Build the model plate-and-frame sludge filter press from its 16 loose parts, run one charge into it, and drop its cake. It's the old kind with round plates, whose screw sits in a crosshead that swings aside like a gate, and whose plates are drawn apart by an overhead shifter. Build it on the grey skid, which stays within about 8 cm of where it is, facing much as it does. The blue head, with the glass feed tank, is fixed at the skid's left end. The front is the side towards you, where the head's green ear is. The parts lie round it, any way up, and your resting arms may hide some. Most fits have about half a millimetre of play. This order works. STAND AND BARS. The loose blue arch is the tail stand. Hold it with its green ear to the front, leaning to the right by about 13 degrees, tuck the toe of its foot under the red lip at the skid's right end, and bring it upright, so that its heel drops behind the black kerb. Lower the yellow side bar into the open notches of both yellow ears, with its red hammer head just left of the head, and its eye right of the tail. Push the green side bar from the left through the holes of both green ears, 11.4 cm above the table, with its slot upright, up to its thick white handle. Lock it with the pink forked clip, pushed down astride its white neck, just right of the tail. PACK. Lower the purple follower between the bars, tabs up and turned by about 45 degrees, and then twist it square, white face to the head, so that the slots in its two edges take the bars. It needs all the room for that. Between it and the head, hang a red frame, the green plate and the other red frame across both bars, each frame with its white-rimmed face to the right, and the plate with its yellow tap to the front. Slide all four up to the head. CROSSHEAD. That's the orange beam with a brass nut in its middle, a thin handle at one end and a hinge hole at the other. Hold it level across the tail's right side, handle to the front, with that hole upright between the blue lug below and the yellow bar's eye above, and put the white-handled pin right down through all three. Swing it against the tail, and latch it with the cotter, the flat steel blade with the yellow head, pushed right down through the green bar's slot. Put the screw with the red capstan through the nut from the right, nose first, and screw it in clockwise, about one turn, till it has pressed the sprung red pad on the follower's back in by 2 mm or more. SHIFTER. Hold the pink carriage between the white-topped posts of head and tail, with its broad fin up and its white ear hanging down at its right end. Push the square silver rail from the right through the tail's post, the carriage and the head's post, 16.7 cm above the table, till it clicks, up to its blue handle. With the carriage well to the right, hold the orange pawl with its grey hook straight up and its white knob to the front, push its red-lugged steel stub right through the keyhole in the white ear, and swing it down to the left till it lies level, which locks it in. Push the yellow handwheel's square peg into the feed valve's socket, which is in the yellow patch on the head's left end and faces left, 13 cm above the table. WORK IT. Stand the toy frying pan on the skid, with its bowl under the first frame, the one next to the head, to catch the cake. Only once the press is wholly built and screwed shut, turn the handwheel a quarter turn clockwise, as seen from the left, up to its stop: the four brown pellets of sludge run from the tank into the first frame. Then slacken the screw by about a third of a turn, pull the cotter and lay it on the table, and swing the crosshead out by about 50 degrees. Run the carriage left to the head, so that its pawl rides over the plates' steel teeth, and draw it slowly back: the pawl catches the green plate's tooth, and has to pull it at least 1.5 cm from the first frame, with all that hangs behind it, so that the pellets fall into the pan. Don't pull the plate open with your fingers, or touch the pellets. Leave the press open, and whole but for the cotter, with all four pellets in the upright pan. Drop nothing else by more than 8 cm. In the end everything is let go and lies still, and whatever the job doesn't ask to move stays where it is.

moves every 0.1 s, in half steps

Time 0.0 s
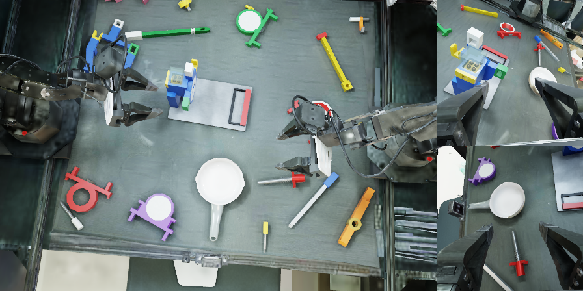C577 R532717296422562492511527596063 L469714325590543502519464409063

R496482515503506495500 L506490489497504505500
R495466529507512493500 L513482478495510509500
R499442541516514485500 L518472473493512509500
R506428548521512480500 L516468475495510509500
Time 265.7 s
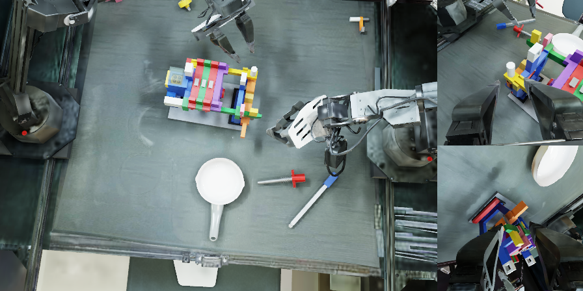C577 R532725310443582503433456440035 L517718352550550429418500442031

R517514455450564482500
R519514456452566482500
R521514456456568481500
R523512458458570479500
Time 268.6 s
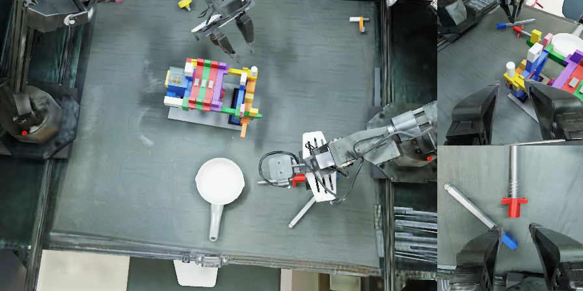C577 R553743287491600498488501599035 L517718352550550429418500442031

R498542498
R498536498
R500522500500500498500
R498518500
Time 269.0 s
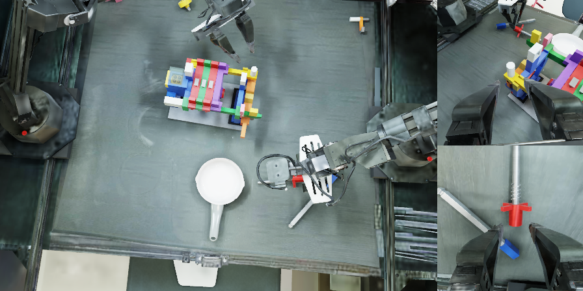C577 R553749287492600498488501599035 L517718352550550429418500442031

R498516500
R498518502
R498518500
R498514502
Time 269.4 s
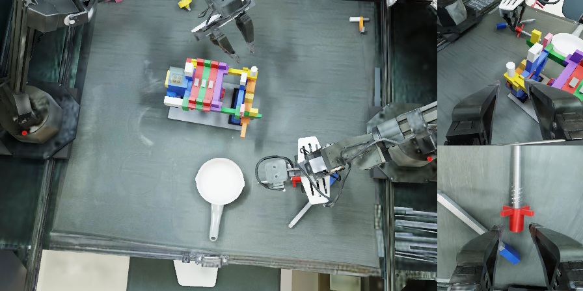C577 R553752287492600497488502599035 L517718352550550429418500442031

R498512502
R498514502
R498510502
R500506502
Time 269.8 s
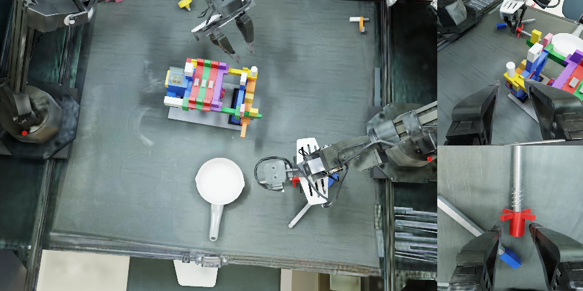C577 R553754286492600497488502599035 L517718352550550429418500442031

hold
hold
hold
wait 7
R498500500500500500465
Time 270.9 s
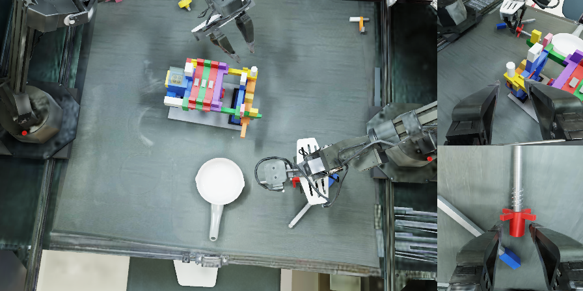C577 R553754287492600497488502599028 L517718352550550429418500442031

R498500500500500500465
R498498500500500502479
R498498500500500500481
R498500500500500500481
R498498500500500500481
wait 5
R498478500 L495480497500502502500
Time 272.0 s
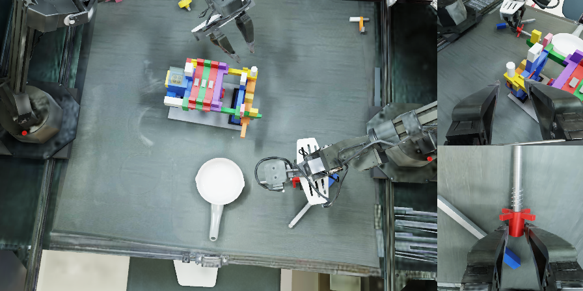C577 R553754287493600498488502599020 L517718352550550429418500443031

R500460498 L491460495502504502500
R496426499 L466436481513508504500
R489400498500500502490 L446422468523514506500
R514424534525506490490 L412420456534518511500
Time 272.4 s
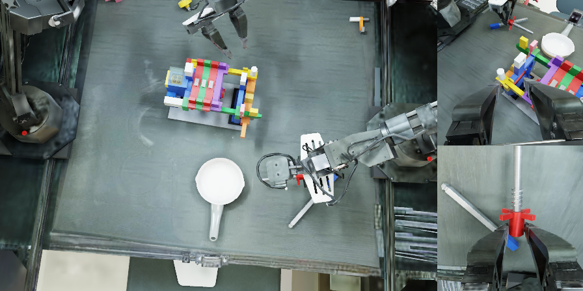C577 R554743288495600500489499599020 L510708350544557431415501447031

R538456571547514480490 L389430443539522516500
R548490595567516479490 L373440446543520517500
R545508602574512482490 L367448455544518519500
R534512606579506489490 L361458468546514519500
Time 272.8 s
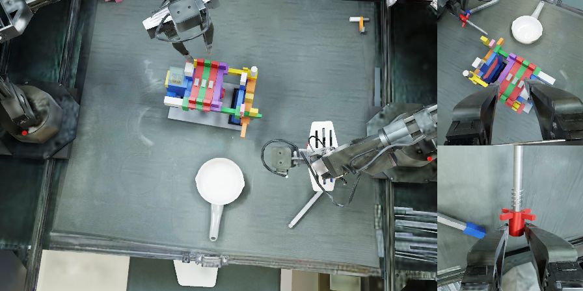C577 R561741304509592537499463593020 L489696341531577445410506458031

R528510609582504495490 L357468479548512520500
R513494603584496504490 L354476488548508520500
R500482595583490511490 L353482494548504520500
R482474576574484516490 L353490504548500518500
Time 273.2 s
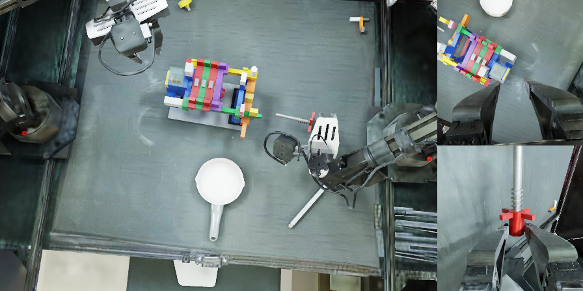C577 R563741322508565575502424565020 L463689339520593469407508463031

R472470561566480518490 L352496510548498518500
R459472543552478518490 L367504516543496515500
R450474531541480516490 L380512520539494514500
R455484520526486510490 L406524522533492513500
